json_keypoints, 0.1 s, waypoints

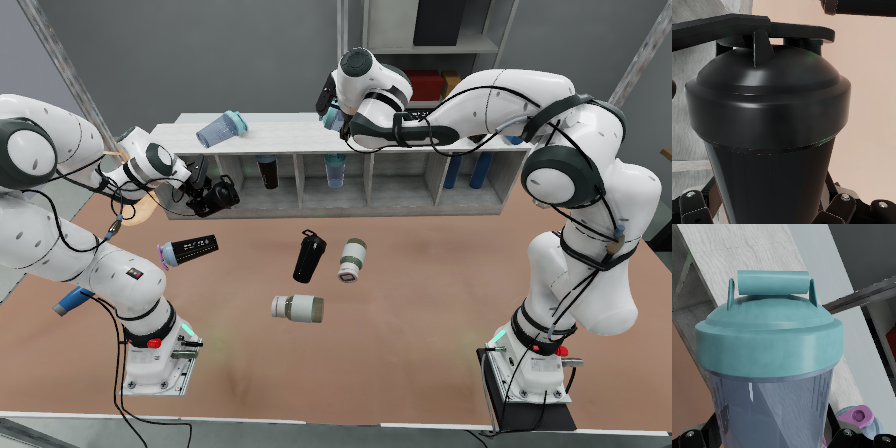R 522 -28 467, 67 -1 -74, 69 -37 62, 77. L 431 465 206, 21 -39 -90, -98 -4 -21, 77. Camera -441 -3 967, 71 2 -70, 2 -100 -1
{"right": {"points": [441.9, -27.3, 556.0, 488.7, -9.7, 436.5, 555.7, -46.1, 497.1]}, "left": {"points": [406.0, 512.1, 314.1, 383.3, 463.5, 196.3, 478.2, 467.2, 216.4]}}

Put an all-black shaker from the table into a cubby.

{"right": {"points": [404.2, -16.9, 543.5, 475.9, -2.2, 444.2, 507.9, -33.5, 478.8]}, "left": {"points": [406.1, 556.0, 308.5, 415.2, 491.6, 203.6, 470.0, 503.6, 216.8]}}
